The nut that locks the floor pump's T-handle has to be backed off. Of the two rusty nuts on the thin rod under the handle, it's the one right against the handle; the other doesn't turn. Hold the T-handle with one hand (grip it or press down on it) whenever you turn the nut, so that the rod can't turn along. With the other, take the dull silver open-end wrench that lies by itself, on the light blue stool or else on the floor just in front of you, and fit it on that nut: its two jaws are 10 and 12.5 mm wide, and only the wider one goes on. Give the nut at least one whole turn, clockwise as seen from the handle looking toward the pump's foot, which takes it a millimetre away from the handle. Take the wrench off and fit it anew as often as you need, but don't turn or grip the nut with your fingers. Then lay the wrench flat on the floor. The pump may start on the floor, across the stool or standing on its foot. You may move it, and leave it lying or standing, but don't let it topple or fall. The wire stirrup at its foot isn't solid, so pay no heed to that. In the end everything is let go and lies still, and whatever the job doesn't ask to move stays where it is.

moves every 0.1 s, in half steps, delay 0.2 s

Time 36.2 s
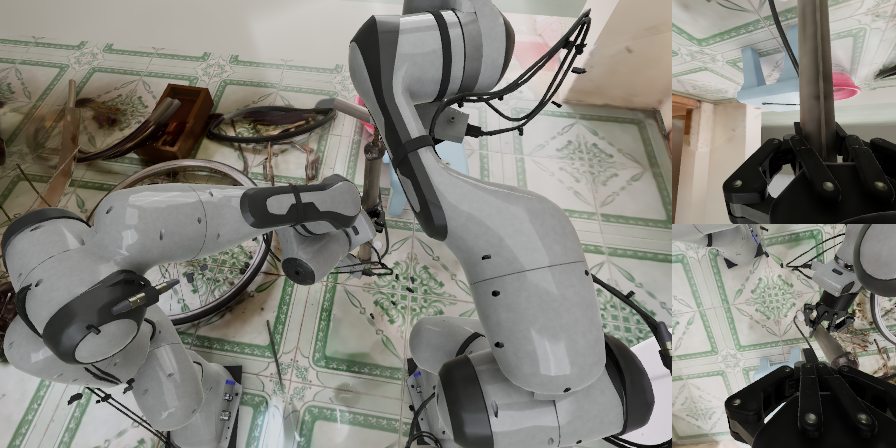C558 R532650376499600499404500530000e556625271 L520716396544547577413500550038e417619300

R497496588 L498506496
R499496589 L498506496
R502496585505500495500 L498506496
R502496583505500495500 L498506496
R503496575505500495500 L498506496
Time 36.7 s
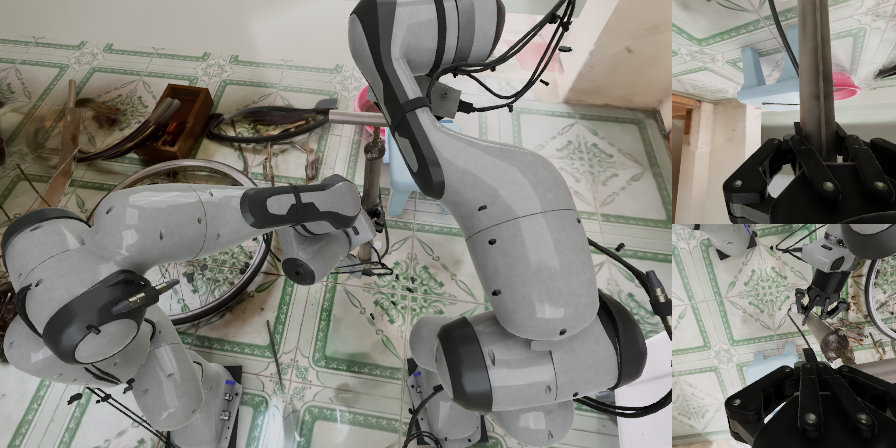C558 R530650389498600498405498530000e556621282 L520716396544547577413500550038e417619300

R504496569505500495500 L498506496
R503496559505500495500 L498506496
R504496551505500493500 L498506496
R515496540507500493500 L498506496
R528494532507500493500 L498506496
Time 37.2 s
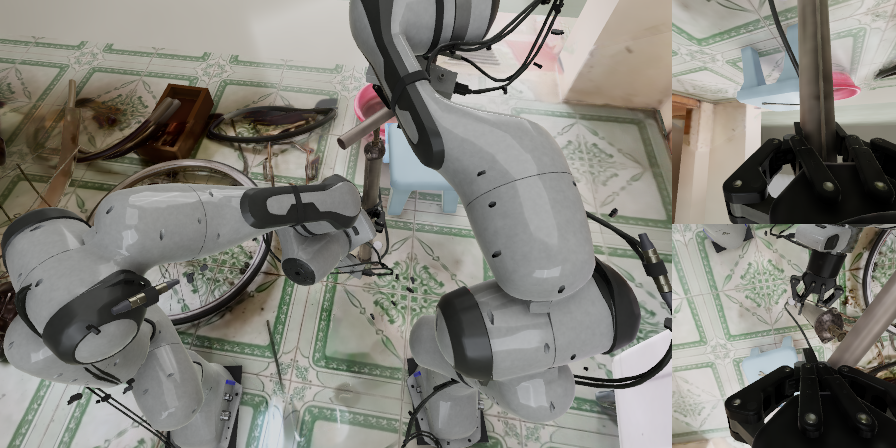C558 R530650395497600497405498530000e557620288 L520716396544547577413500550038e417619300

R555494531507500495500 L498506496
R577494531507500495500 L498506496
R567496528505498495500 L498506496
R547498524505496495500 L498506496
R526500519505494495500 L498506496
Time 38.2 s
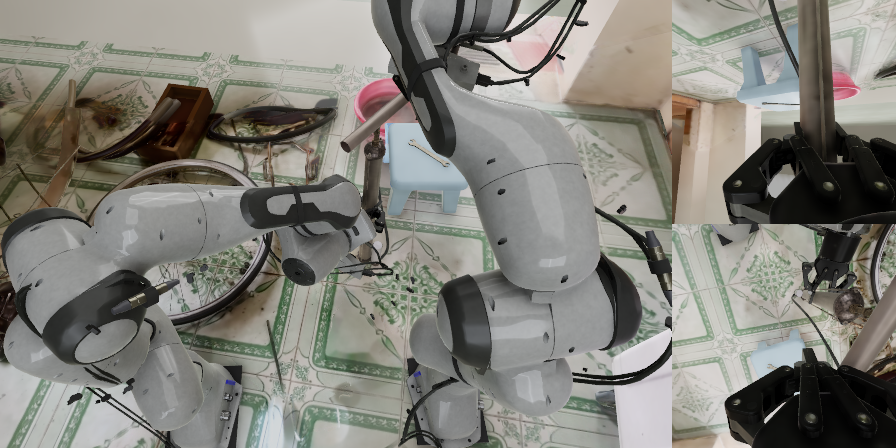C558 R540648399499600499405499531000e558620290 L520716396544546577413500550038e417619300

R499502508 L498506498
R498502504 L498506498
L498506498
L498506498
L498506498
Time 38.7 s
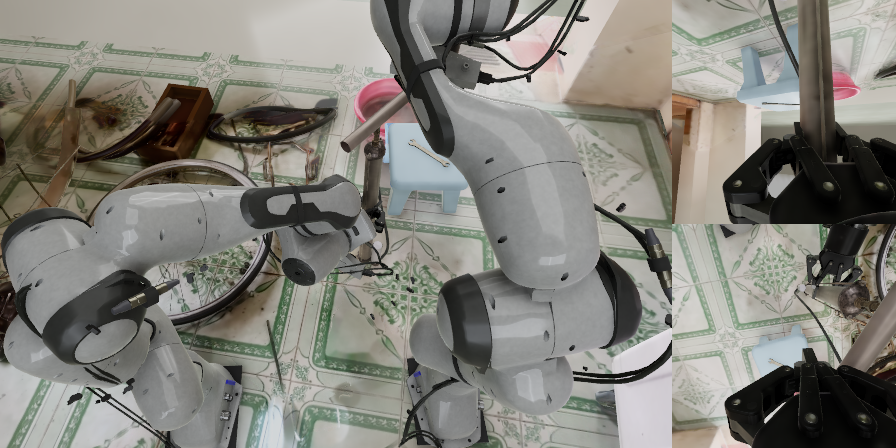C558 R540649401500600500405500530000e558620291 L520716396544546577413500550038e417619300

L498506498
L498506498
R530514506500508502500 L498504496500500500530
R559528511500516502500 L498502496502500500530
R605552519498528502532 L498502496502500500530
R636572523498538504532 L500496502502500500522
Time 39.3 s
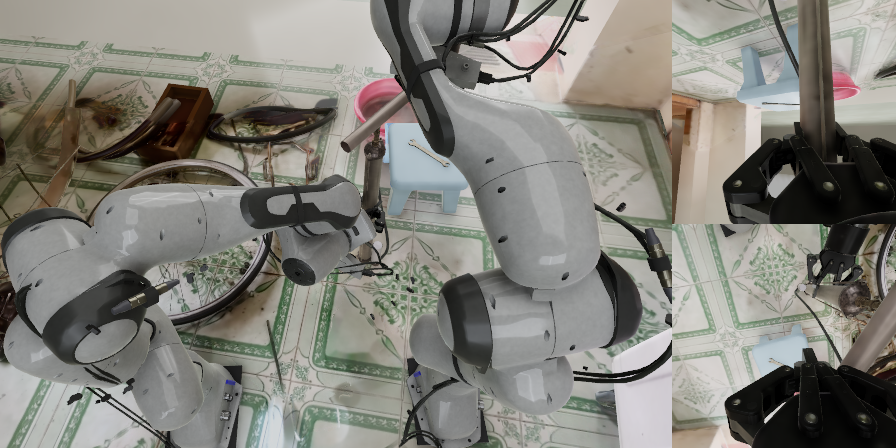C558 R543649401500600500405500531000e558620291 L520717395544547577413500550046e417619300

R654584525498542504528 L501490506502500498512
R658588523500544504519 L501486508
R655588521500546504510 L496484498
R653586520500546504500 L490482487
R631592530500556504500 L470470452
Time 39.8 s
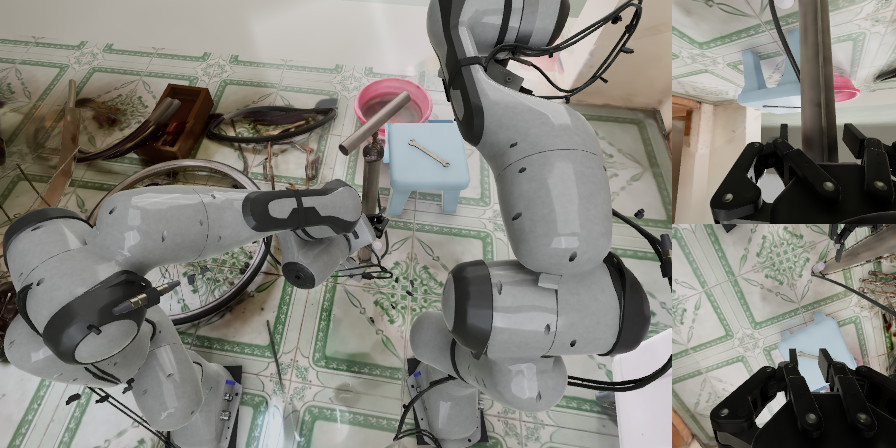C558 R572663408499600500415499553032e560619293 L520718395544547577413500550068e417619299

R612596538500564504500 L449460419
R567598548497572506500 L437432408504500498500
R530596552497576506500 L428402413508502499500
R495590556497578506500 L427374437512502497500
R473584557499580506500 L431360455515504496500
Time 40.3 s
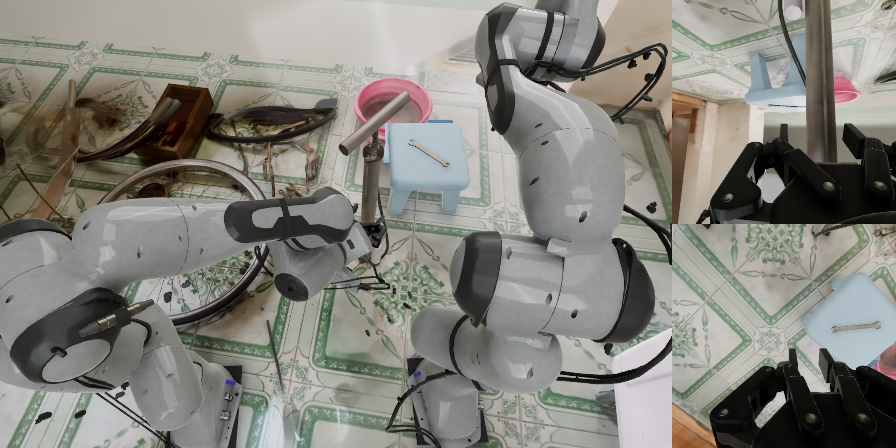C558 R592680416497600500441498581032e563619300 L517713384545546576414502550068e408620291

R459580557499582508500 L438356466515506496500
R453580557499582510500 L443358469515508496500
R453580557501584510500 L446362467517510494482
R455582557501584512500 L448364465519510490482
R455582557501584512500 L446368461524512489486
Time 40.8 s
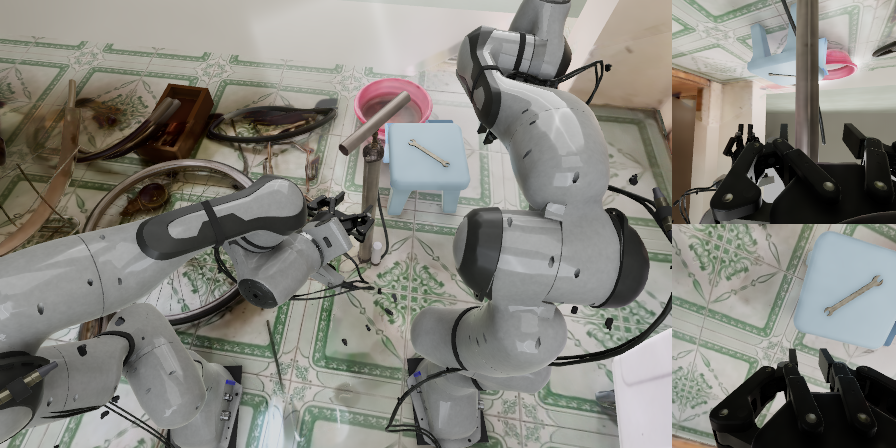C558 R586696429497600502486498599032e565619310 L509687379550537578415502553064e389625275

R455582557501584512500 L445370457526514485500
R453582557501584512500 L441372455530516484500e393578449
R453584557499584512500 L439372452532518482500
R453598557499584512500 L455372458533520478500
R455612557499582512500 L472370466533522474500
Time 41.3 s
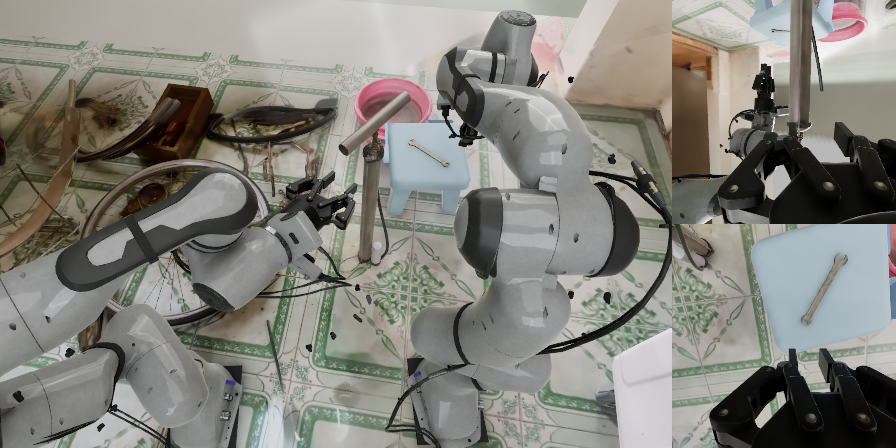C558 R578713442495600506540497592032e568622321 L500660373559516579420500560050e373636266

R467612542499562510500 L499406492522518481500
R481606526499544506500 L522438517514512486500
R493570509498526504500 L526468521505508493500
R500534500498516502500 L524484517
R503508494500512502500 L519490512
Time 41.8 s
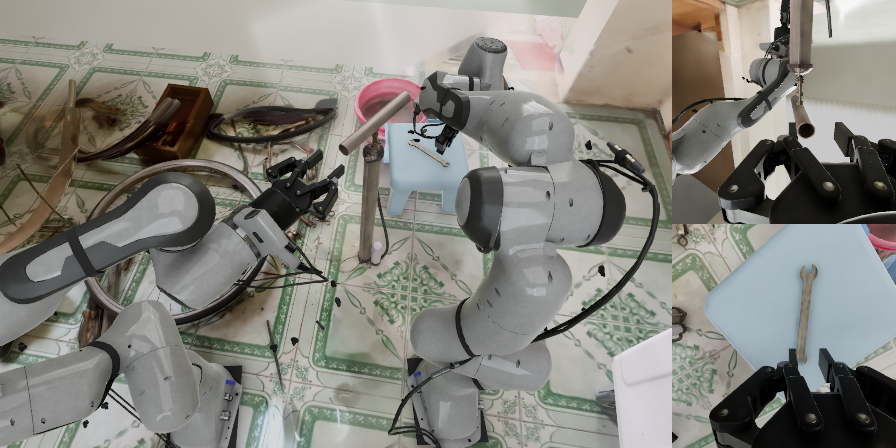C558 R572731449492599507564500577032e570625331 L498647372566499575425501566050e361642271

R503494494500510500500 L511490509
R503494492500508500500 L509488507
R503494492500508500500 L507488507
R503494492500506500500 L507490505
R503494492 L506496503
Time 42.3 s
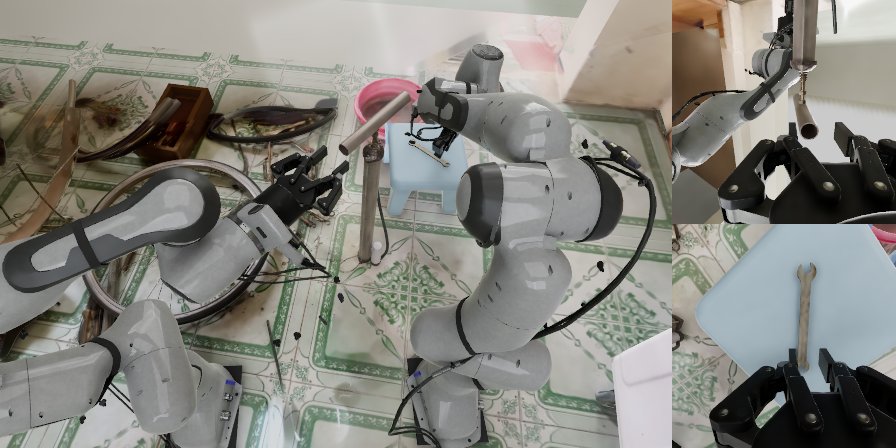C558 R572733449492599507567500574032e571626333 L499646373567499574426501567050e361641275

R503496492 L504500500
R503498490
R503500492
R503502494
R502502496
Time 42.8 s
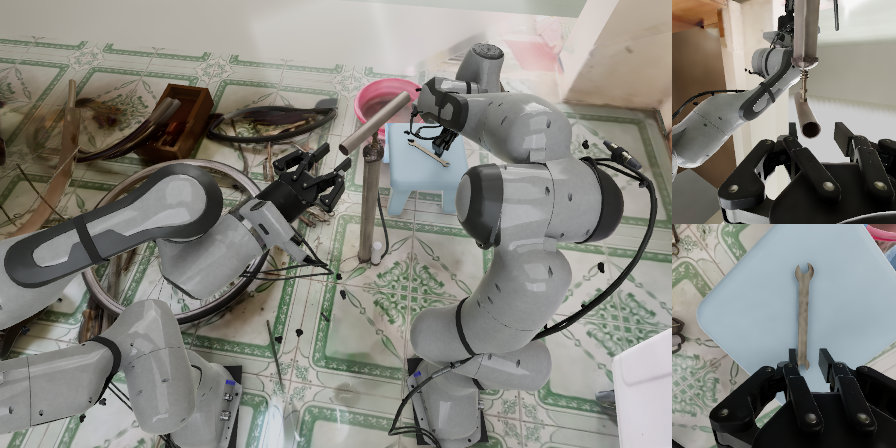C558 R572732448493599507568500573032e570625332 L500645374567499574426501567050e361640276

hold
hold
hold
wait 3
R498508502 L503498506
R498518504 L510496513
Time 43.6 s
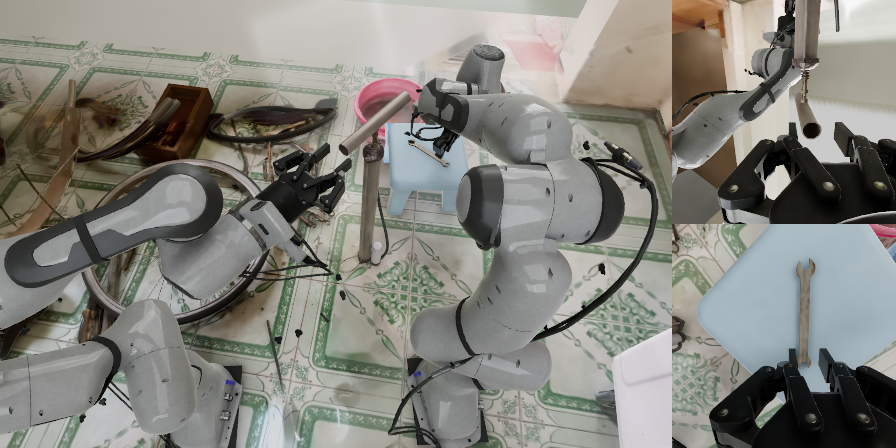C558 R573732448493599507568500573032e570625331 L500646374568500574426501568050e361640276

R495526505 L516496518
R495532507 L524496521500498500500
R495534509 L529498524
R494536513 L531498528
R494528513 L533498530
R494522513 L533498530
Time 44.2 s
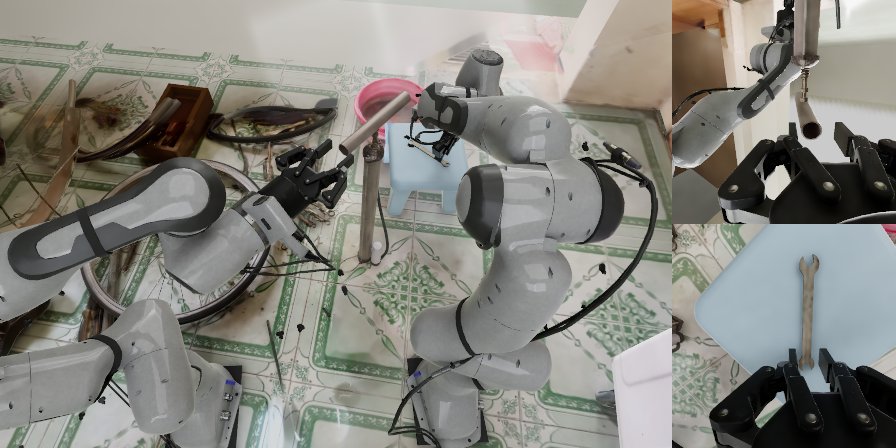C558 R573736447493599507568500573032e571625332 L502645376568500573427500568050e363638279

R494514513 L529498528498496498490
R494512513 L527498525498496498490
R494510513 L520498519498496498493
R494510513 L514498514
R497510512 L511498511
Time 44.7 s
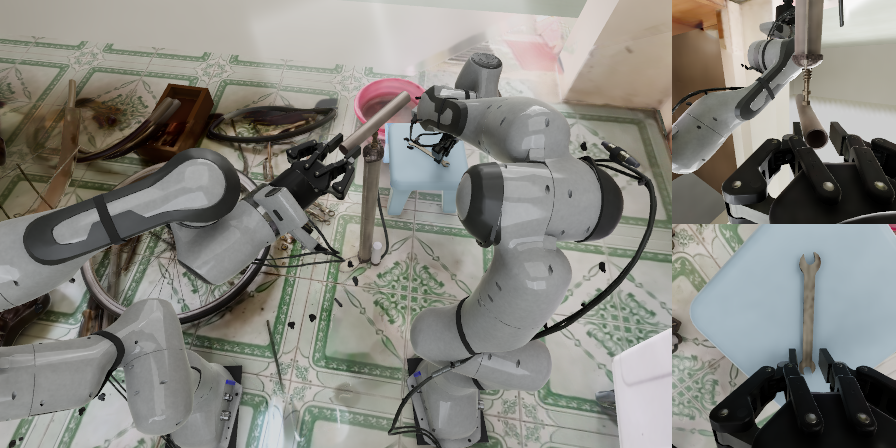C558 R573737447492599507568500573032e571626333 L506645379567501574426499567040e366635282

R497508510 L509498507
R501504508 L507498507
R501500506 L507500505
R503496506 L506500503
R503496504
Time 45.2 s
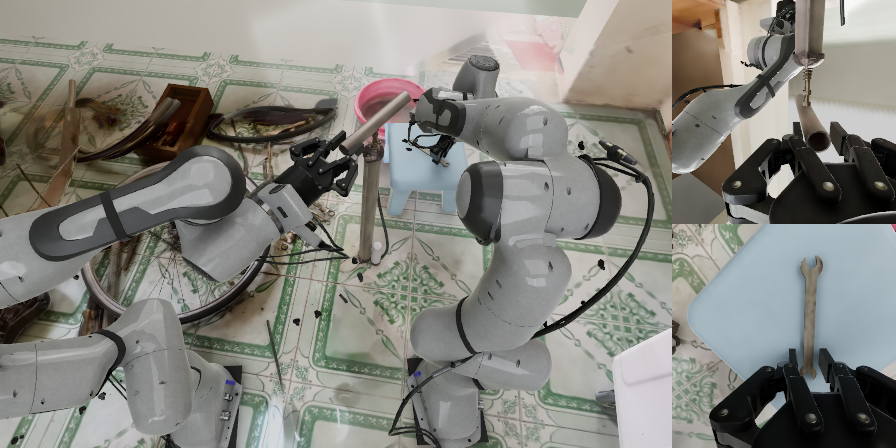C558 R572739448492599507568500573032e571626334 L507644381567500575425500567040e367634283

hold
hold
hold
hold
hold
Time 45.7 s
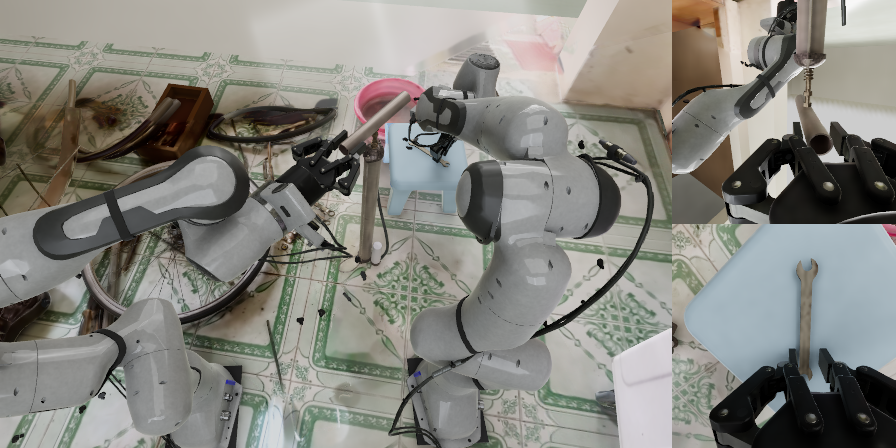C558 R572738449492599507568500573032e571627335 L508644381567500575425501567040e368633284

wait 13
R498502500
R498506500
R500508500
R500512498
R500514500
R500512500
R500514500
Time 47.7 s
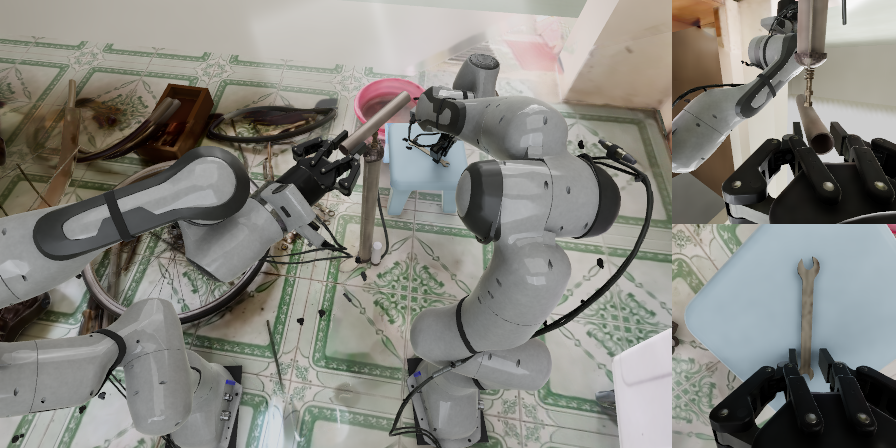C558 R572739449492599506568501573032e571627335 L508644381566500575425501566040e368633284

R500514500
R500516502
R500516502
R500514502
R500516502
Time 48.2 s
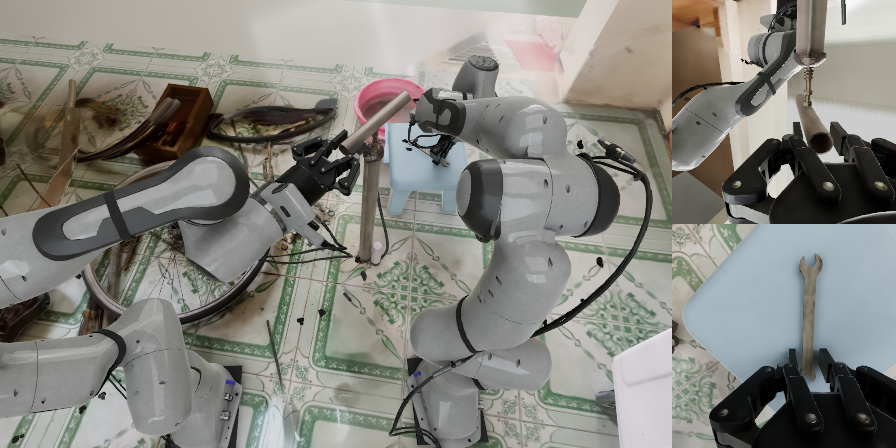C558 R572740449492600506568501573032e571627335 L508644381566500575425501566040e368633284

R500516502
R500518502
R500520502
R500520502
R500522502
R500522502
R500522502e500498496
R500524502e500498496
R500522502504498500468
R500522502504498500468
R500522502504498500471 L498500500500500500460
R496522498502498500481 L500500500500500500460
R495520495502498502488 L500500500500500500464
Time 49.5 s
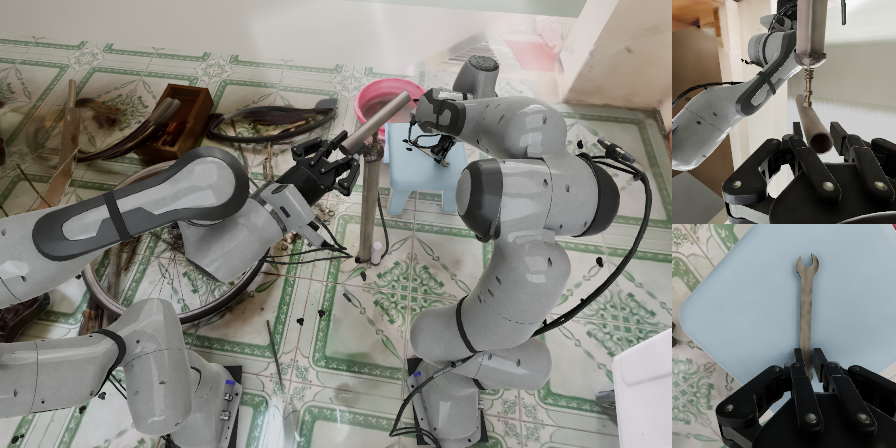C558 R573740449493600507568500573012e571627336 L507644381566500575425501566031e367633284

R495520495502498502488 L500500500500500500473
R495520495500498502488 L500500500500500500474
R495520495 L500500500500500500474
R495504495
R495488495
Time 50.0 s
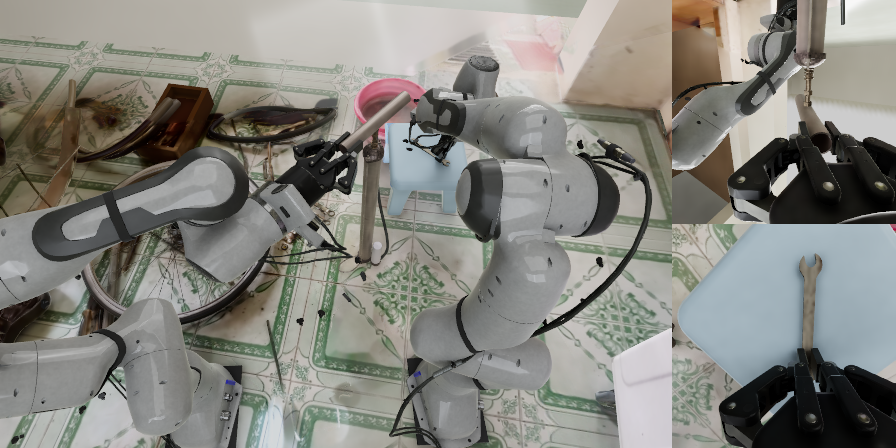C558 R573740449493600507568500573012e571627336 L507644381566500575425501566027e367633284

R495470495
R495452495
R495452495
R495454495
R497462496
R497468494
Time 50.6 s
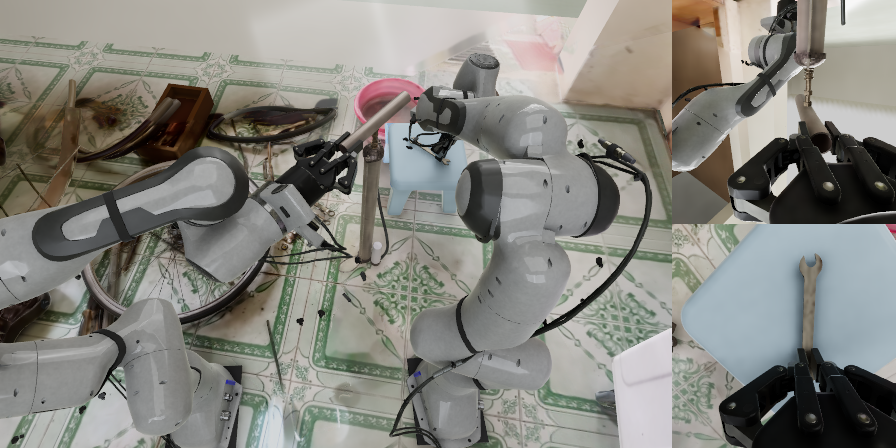C558 R572738450493600507568500573012e571627335 L507644381566500575425501566027e367633284

R497476496
R497484496
R496492498
hold
R498504500
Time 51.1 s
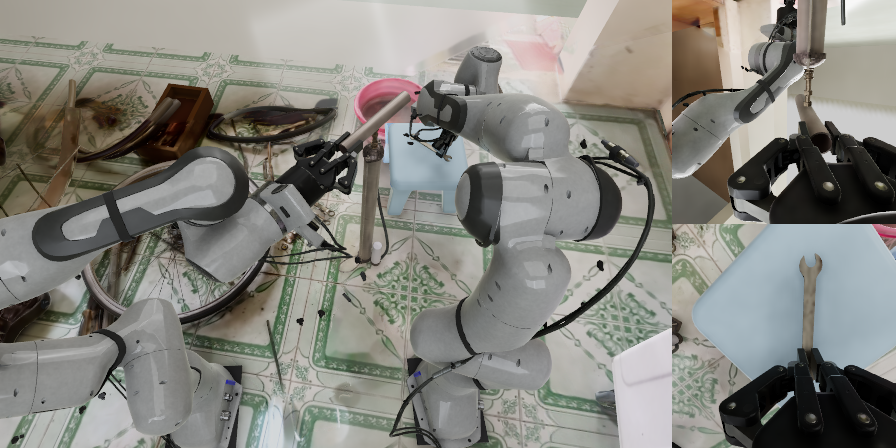C558 R572734449493600507568500574012e571626333 L507644381566500575425501566027e367633284

R500506500
R500506500
R502506500
R502506500
R502506500
R500504500
R500504502
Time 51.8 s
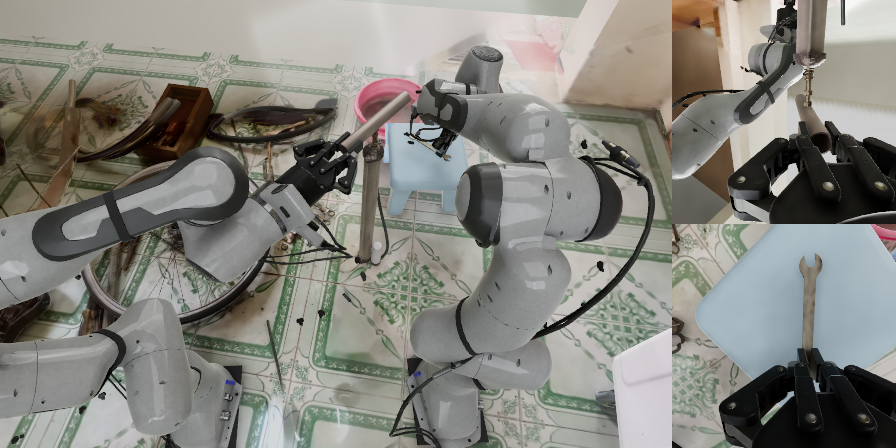C558 R572734449492599507568501574012e570626333 L507644381566500575425501566027e367633284

hold
hold
hold
hold
hold
